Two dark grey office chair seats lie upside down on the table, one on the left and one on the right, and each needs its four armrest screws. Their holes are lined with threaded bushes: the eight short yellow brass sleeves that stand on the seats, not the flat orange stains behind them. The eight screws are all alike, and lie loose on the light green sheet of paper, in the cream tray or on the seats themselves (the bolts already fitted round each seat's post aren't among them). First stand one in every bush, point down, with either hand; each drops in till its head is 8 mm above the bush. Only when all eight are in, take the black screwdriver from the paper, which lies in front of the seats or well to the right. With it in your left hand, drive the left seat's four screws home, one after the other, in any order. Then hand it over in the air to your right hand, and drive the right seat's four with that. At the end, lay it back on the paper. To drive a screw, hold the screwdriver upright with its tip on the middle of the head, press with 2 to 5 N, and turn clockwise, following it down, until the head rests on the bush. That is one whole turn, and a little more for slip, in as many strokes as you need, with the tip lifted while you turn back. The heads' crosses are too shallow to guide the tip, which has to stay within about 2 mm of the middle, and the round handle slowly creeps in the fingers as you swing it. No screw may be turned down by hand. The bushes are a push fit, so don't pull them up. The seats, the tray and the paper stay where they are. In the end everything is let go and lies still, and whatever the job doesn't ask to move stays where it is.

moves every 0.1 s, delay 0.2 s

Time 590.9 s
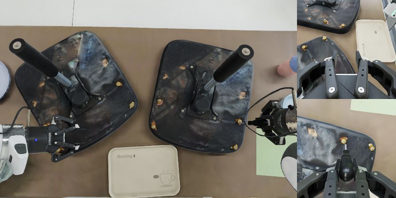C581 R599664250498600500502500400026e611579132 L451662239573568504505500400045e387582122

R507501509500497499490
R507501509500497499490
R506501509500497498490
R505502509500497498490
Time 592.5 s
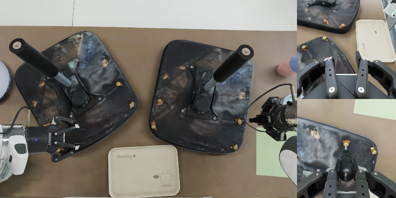C581 R601665253500600500505500400026e611580135 L451662239573568504505500400045e387582122

R500501498
R500502498
R500502498
R500502498
R500503497
R500503497
R500503497
R500503497
R500503497
R500502498
R500501498
R501500498
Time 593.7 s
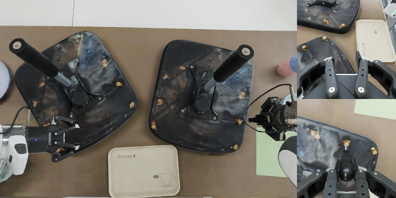C581 R601666253500600500505500400026e611580135 L451662239573568504505500400045e387582122

R501500498
R501500498
R500500498
R500500498
R500500498
R500500498
R500500498
R500500498
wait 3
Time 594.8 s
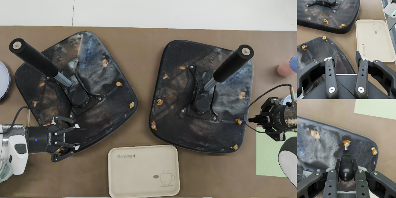C581 R601666252500600500505500400026e611580134 L451662239573568504505500400045e387582122

hold
R500501499
hold
R500502499
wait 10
R500493499
R500484499
R500483499
R500482500
R500482501
R500481504
R500482505501478500490
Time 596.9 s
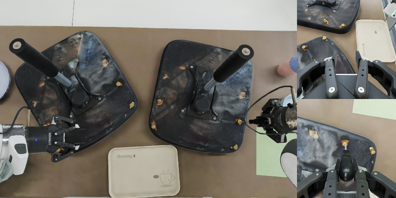C581 R601665251500600500505500400026e611580133 L451662239573568504505500400045e387582122

R500483506501456500490
R500484507501439500490
R500485507501431500490
R499485507501428500490
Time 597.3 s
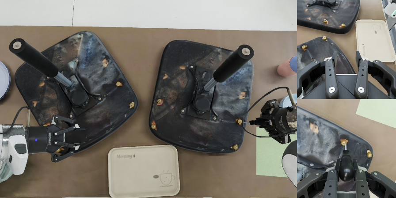C581 R601664250499600499530500405026e612580133 L451662239573568504505500400045e387582122

R499484507502427500490
R498484508502426500490
R498484508502426501490
R498484508502426501490
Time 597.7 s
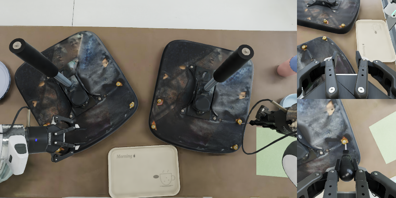C581 R602664250499600499586500450026e613580133 L451662239573568504505500400045e387582122

R499484508502426501490
R488478511502445500490
R477472513502465500490
R464470517501478499490
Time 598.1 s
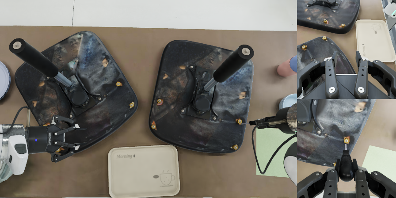C581 R601664251498600499597502522026e615580133 L451662239573568504505500400045e387582122

R457470519501483499490
R453474521500485499490
R451479524500485499490
R449483527499486499490
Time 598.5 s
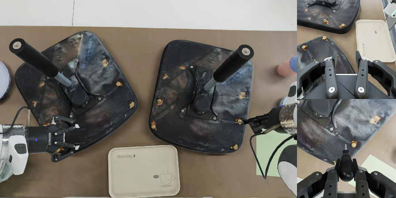C581 R592660252498600500589501546026e615580134 L451662239573568504505500400045e387582122

R447485528499486500490
R445486528498486500490
R444487528498486500490
R444487527498486500490
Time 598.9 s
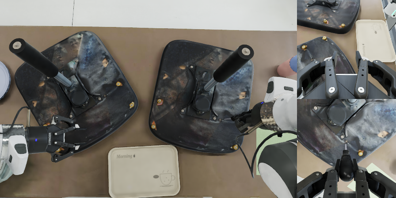C581 R580657255499600501582500558026e611580138 L451662239573568504505500400045e387582122

R443488527498486501490
R442488527499486501490
R442489526499486501490
R442490526499486500490
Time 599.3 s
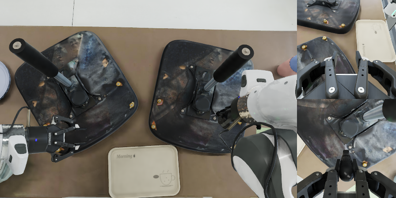C581 R566656259500600501573500568026e604580145 L451662239573568504505500400045e387582122

R441491525498486500490
R440491525498486500490
R439493526498486501490
R439495526499485501490
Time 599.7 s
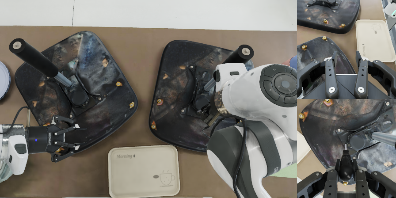C581 R552656263500600501564500577026e597582151 L451662239573568504505500400045e387582122

R439496525499485501490
R438498524499485500490
R440499522499486500490
R443500521499487501490
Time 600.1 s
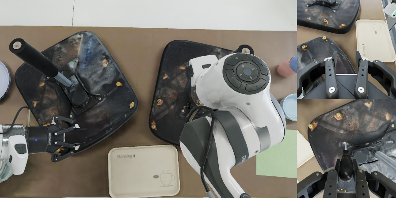C581 R538656268500600500554500584026e588586158 L451662239573568504505500400045e387582122

R451500519498489501490
R458501516498490501490
R464501514499491501490
R467502512499492501490
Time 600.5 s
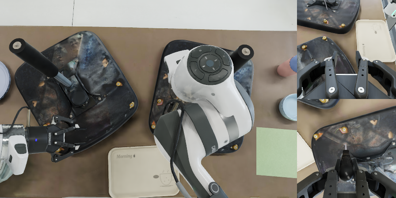C581 R526658271501600500545500589026e581590165 L451662239573568504505500400045e387582122

R470501510499493502490
R474500508498495502490
R478501508498496502490
R480502507499496502490
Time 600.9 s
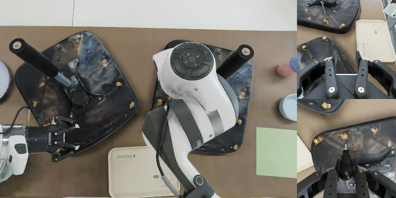C581 R521660274501600500540499592026e578593168 L451662239573568504505500400045e387582122

R481502506499496502490
R482500506499474502490
R482499506499453502490
R484498507499436502490
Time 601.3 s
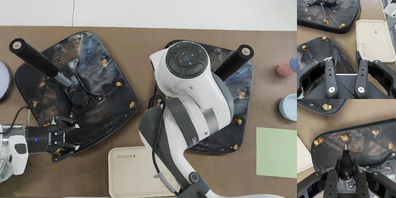C581 R520661274501600499537500593026e577594169 L451662239573568504505500400045e387582122

R486498508499430502490
R489497509500427502490
R490497509500426501490
R490497509501425501490
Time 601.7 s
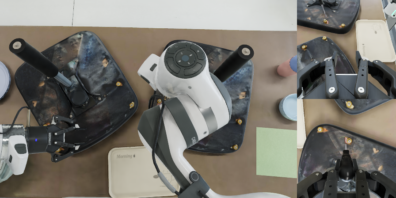C581 R518662273500600498478502597026e578594170 L451662239573568504505500400045e387582122

R490497509501425501490
R491497508501425501490
R491496509501425501490
R492497508501447501490
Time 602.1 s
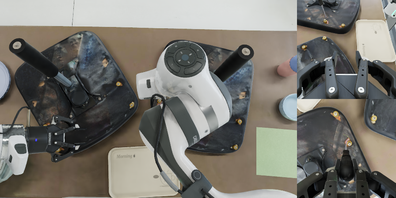C581 R518662273500600498416502554026e579594171 L451662239573568504505500400045e387582122

R492497507501470500490
R492497506501486500490
R492498505502493500490
R492498506501496500490
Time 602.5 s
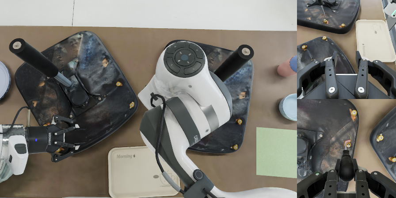C581 R517663273501600498400501507026e580594172 L451662239573568504505500400045e387582122

R493498506501497500490
R494498507501497501490
R494498507501497501490
R494498507501497501490
R494498507
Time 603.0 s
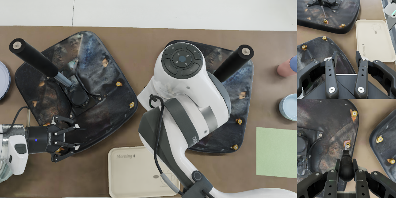C581 R517663273501600498400501504026e580594172 L451662239573568504505500400045e387582122

R494498506
R495499506
R496500505
R498502504
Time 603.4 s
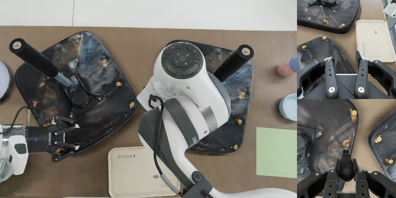C581 R516662273500600499400500502026e580594172 L451662239573568504505500400045e387582122

R499502502
hold
hold
R501498498
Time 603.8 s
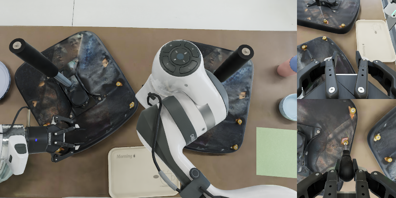C581 R515662275500600499400500502026e579595173 L451662239573568504505500400045e387582122

R501498498
R502499497
R502499497
R502499497
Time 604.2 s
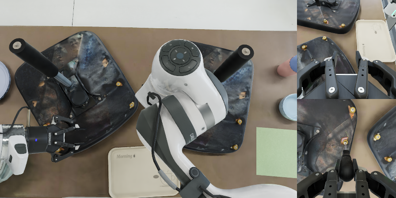C581 R515662275500600499400500502026e579596173 L451662239573568504505500400045e387582122

R502499497
R502499497
R501499497
R501499497
R501499498
R501499498
R501499499
R501500499
hold
R501501499
R501502499
R501502499
R500503498
R500503498
R500503499
R500502499
hold
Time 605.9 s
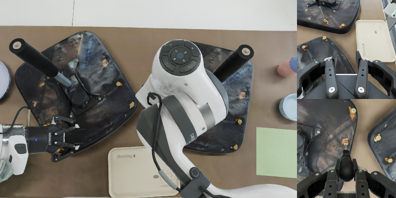C581 R515662275500600499400500502026e579596173 L451662239573568504505500400045e387582122

R500502500
R500502500
R500502500
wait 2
R499501502
R499501502
